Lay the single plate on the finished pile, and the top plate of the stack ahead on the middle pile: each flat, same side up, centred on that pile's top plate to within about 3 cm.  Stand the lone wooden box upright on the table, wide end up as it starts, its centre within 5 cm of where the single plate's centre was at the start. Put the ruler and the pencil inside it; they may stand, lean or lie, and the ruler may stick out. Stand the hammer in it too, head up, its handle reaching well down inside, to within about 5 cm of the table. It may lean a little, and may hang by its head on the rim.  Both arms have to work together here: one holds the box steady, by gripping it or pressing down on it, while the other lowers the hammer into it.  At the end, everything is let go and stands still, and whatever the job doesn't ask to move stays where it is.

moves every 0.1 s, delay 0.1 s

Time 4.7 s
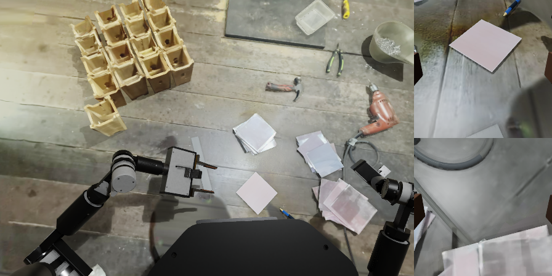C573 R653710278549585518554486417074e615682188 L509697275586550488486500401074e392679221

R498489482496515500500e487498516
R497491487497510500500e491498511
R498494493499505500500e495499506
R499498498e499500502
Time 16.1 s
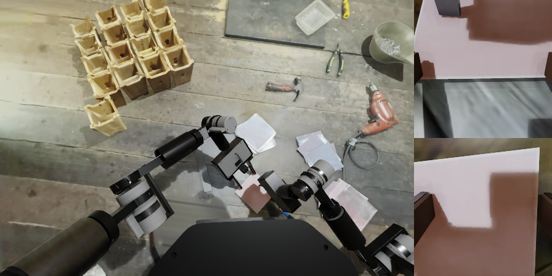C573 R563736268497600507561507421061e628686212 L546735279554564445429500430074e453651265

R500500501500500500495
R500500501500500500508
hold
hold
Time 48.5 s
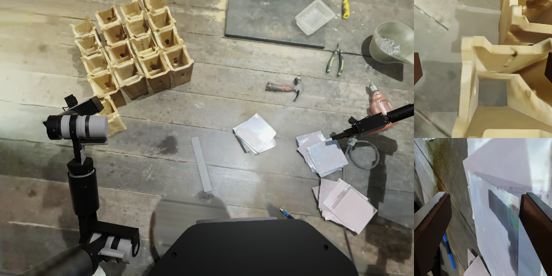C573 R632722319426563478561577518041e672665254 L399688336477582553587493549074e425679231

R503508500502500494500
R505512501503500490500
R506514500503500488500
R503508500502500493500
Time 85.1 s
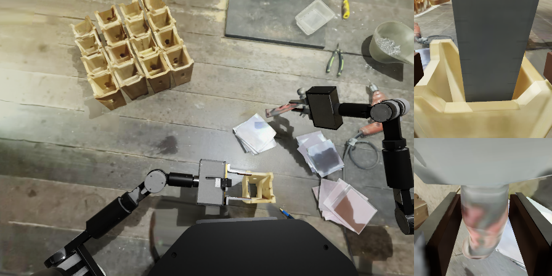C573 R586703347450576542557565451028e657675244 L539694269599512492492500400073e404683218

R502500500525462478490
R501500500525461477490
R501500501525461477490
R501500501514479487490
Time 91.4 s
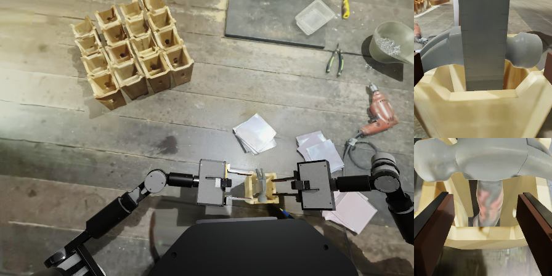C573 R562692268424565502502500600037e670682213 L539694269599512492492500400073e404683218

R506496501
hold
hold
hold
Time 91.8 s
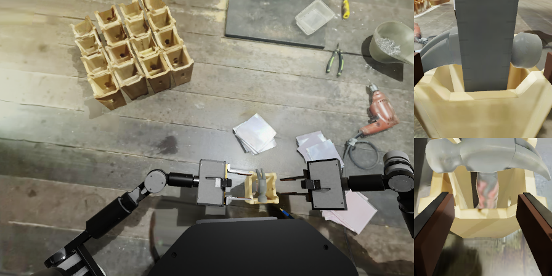C573 R564691269424565502502499600037e673681213 L539694269599512492492500400073e404683218

hold
R504507493501499499500e492504483
R515520479503498495500e476510452
R518523475502499494500e473508446
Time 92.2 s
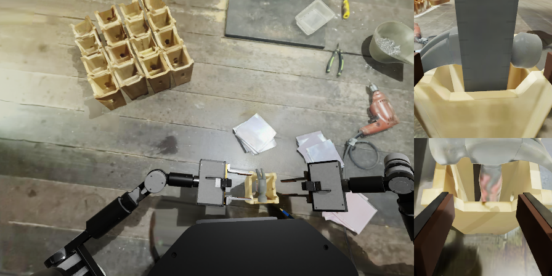C573 R567696265427568502500496600037e670682208 L539694269599512492492500400073e404683218

R509511487e487503472
R501502497
hold
hold
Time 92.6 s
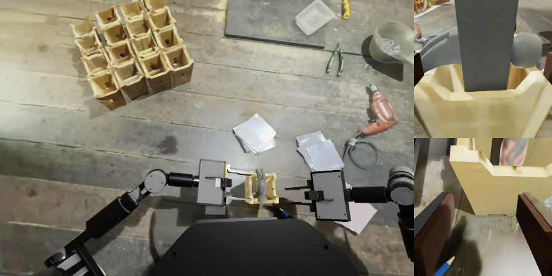C573 R570698262428570503500496600037e665683194 L539694269599512492492500400073e404683218

hold
R506509493501499498500e499500488
R520532476501498491500e494498462
R536555454500496484500e488493435
R546561436498493482500e486485422
R546552432495493483500e487481428
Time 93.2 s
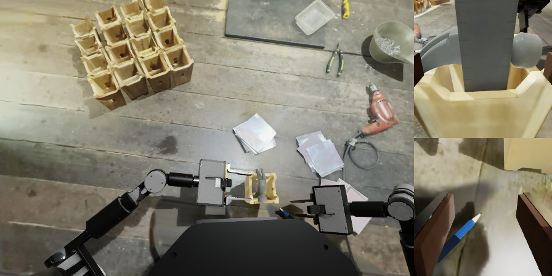C573 R582715248441581501493494600037e663681179 L539694269599512492492500400073e404683218

R532532450495495488500e491484453
R513511479498498496500e497493482
R502502496
hold
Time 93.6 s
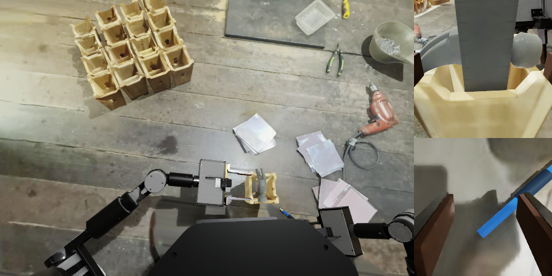C573 R593726233453588494487500599037e661676161 L539694269599512492492500400073e404683218

hold
hold
R502508501e500500500
R505523501e501498497
R505526500e502498496
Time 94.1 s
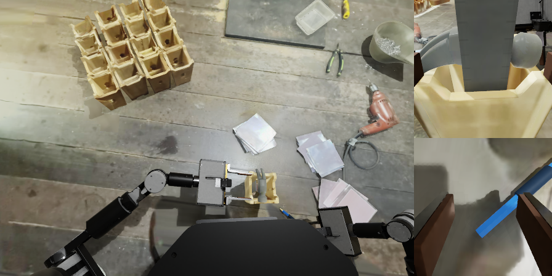C573 R594731233453588494487499599037e661676161 L539694269599512492492500400073e404683218

R503513498e501499499
R501503499
hold
hold
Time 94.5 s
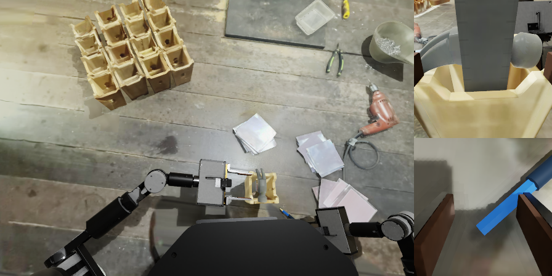C573 R595735233453588494487500599037e661675160 L539694269599512492492500400073e404683218

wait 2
R500502500
R500502500
hold
R500501500
R500502500
hold
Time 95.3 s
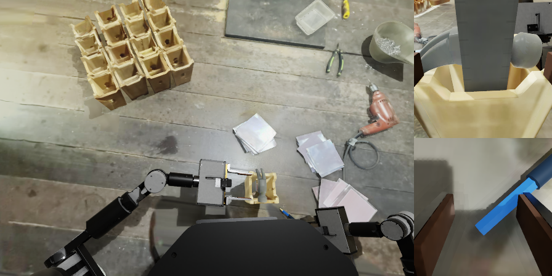C573 R595735233453588494487500599037e661675160 L539694269599512492492500400073e404683218

R500501500
R500501500
R500502500
hold
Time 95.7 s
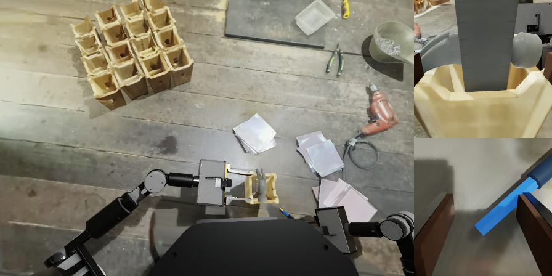C573 R595736233453588494487500599037e661675160 L539694269599512492492500400073e404683218

R500500500
hold
hold
hold
R502500506
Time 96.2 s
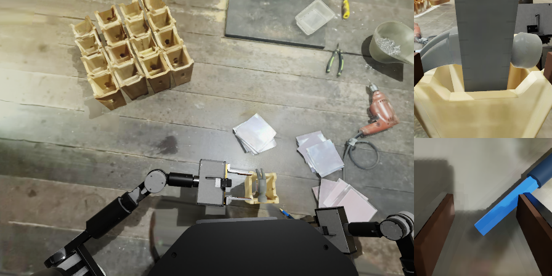C573 R595736233453588494487500599037e661675160 L539694269599512492492500400073e404683218

R503500512
R503500514
R503499513
R503499512
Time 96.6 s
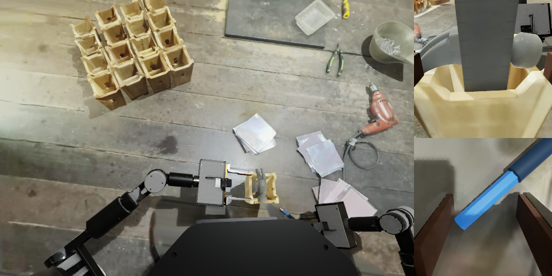C573 R596736238453588494487500599037e661677164 L539694269599512492492500400073e404683218

R502500510
R502500508
R502499508
R502500508
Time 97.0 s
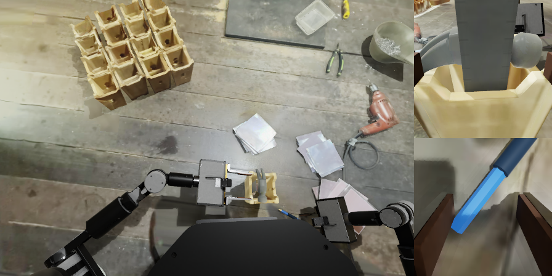C573 R597736241453588494487500599037e661678167 L539694269599512492492500400073e404683218

R502500507
R501500506
R501500506
R501500505
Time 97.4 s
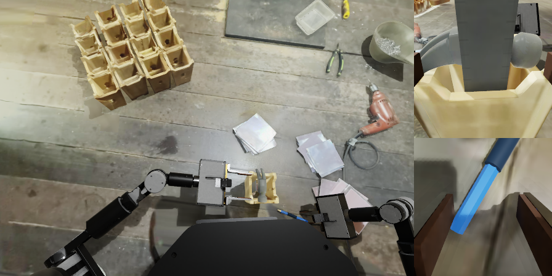C573 R597736244453588494487500599038e661679170 L539694269599512492492500400073e404683218

R502500505
R502500505
R501500504
R501500504
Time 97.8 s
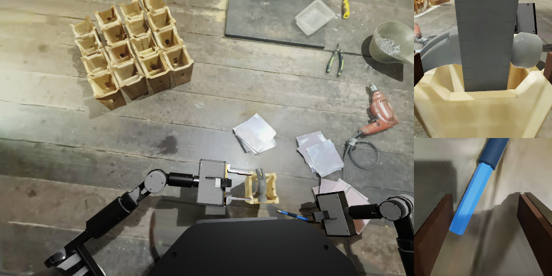C573 R598736245453588494487500599039e661680172 L539694269599512492492500400073e404683218

R501500504
R501500503
R501500503
R501500503
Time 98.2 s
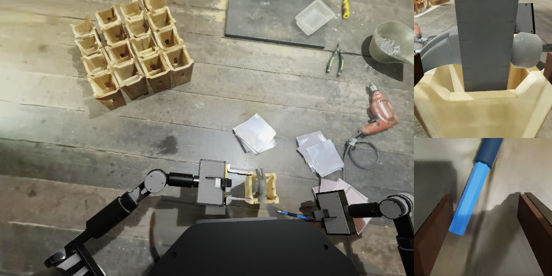C573 R598736247453588494487500599039e661680173 L539694269599512492492500400073e404683218

R501500503
R501500503
R501500503
R501500504
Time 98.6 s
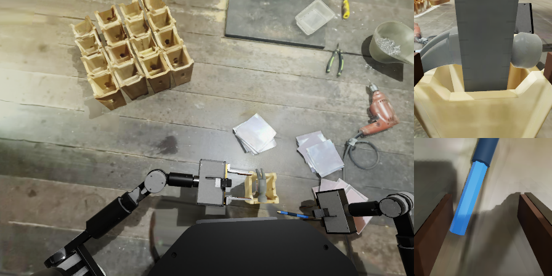C573 R598736247453588494487500599039e661680174 L539694269599512492492500400073e404683218

R501500504
R501500503
R501500503
R501500502
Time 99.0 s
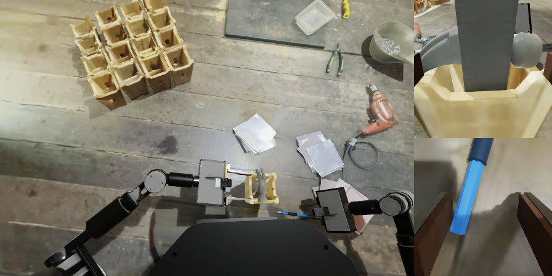C573 R598736249453588494487500599039e661681175 L539694269599512492492500400073e404683218

hold
hold
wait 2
R500500501500500500468
R500500501500500500468
